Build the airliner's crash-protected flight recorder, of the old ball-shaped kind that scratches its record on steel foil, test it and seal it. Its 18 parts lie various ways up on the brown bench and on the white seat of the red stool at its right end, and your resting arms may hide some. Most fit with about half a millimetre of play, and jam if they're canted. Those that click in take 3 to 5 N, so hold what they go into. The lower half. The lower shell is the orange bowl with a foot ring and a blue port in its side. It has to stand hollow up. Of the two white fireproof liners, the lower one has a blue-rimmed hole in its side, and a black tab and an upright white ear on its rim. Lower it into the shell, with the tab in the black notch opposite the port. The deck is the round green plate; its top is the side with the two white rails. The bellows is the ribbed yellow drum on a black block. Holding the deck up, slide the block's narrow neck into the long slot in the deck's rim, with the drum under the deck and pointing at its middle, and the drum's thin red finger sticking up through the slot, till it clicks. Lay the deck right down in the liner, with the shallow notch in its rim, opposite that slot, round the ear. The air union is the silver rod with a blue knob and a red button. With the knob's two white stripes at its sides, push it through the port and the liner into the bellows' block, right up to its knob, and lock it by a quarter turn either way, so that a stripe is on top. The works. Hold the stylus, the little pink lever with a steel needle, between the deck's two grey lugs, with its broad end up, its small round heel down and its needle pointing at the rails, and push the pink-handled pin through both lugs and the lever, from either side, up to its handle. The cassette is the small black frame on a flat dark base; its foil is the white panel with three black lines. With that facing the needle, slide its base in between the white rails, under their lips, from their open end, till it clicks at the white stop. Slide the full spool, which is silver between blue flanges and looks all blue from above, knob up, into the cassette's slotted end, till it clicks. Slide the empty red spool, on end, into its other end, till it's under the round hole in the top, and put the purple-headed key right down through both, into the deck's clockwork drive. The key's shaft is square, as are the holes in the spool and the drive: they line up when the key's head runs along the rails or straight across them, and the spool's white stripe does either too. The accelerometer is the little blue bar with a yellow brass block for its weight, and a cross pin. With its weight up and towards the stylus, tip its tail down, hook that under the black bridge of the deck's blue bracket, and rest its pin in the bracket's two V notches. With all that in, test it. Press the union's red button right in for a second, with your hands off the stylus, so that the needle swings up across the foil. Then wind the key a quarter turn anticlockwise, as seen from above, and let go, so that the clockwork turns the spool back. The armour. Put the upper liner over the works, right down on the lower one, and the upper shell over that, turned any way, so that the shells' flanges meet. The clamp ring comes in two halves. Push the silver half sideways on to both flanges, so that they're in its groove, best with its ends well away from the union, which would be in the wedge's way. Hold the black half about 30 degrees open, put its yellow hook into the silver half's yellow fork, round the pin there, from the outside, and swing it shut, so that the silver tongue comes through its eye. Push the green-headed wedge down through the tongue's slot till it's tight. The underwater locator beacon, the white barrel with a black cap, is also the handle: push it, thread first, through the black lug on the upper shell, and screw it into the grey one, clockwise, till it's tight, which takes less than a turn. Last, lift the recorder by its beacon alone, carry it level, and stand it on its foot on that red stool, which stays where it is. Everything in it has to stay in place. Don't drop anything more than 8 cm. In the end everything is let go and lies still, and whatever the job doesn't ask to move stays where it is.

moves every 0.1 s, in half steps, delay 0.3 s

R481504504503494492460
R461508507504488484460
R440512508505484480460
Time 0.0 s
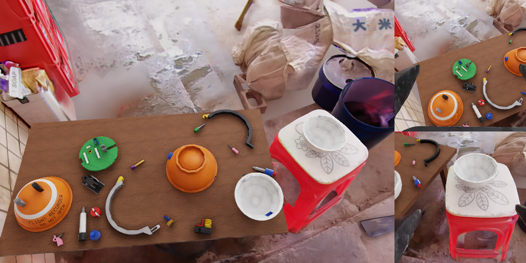C561 R644667310452561563581504558102e635635183 L392593287522561576596501471102e447538180

R430516509507480477460e498480488
R449512504504486484468e499478490
R449514502502486482481
R440514508507482477494
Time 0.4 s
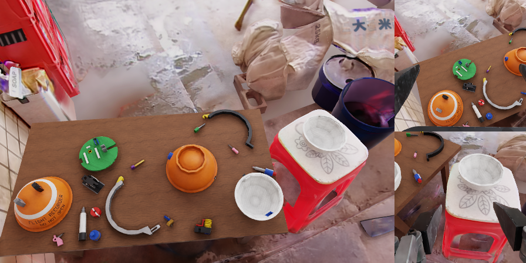C561 R634669313455565561574490566046e635635182 L392593287522561576596501471102e447538180

R445508505506484485500
R447512505504484482500
R438516508507482477500
R443510507504484484500
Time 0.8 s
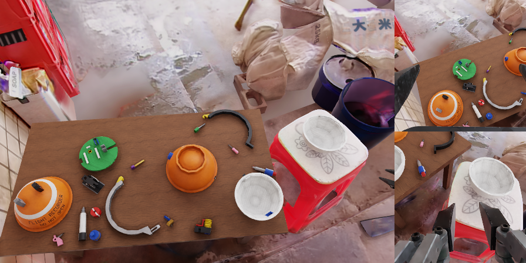C561 R623671314456568559565479573028e635632181 L392593287522561576596501471102e447538180

R443510507504482484500
R436514512507480477500
R443510507504484482500
R439510504502482484500
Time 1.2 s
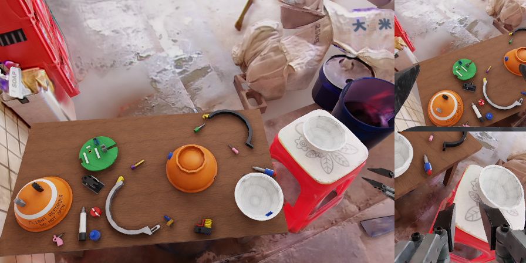C561 R614673316461572557553467578028e636631182 L392593287522561576596501471102e447538180

R436514510505478478500
R443512507504482484500
R443512507502482484500
R434514510505478478500
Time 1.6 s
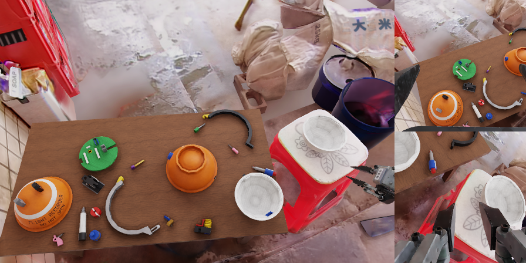C561 R603676318464576555537457582028e638629186 L392593287522561576596501471102e447538180

R443510507504482484500
R445512503502482484500
R436516508503478478500
R443512505502482484500
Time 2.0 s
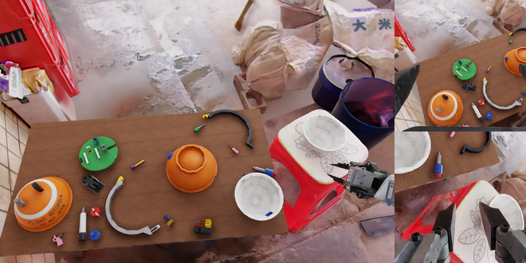C561 R592678320467578553521451585028e642627192 L392593287522561576596501471102e447538180

R443512505502482486500
R436514510503476480500
R445512505502480484500
R447512503502482486500
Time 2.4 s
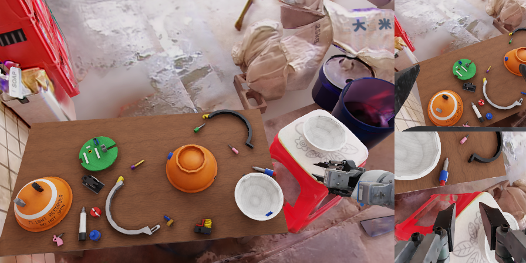C561 R582680322471581551504448585028e646624202 L392593287522561576596501471102e447538180

R436514508503478480500
R445510505502480486500
R445512503502480486500
R438516508503476480500
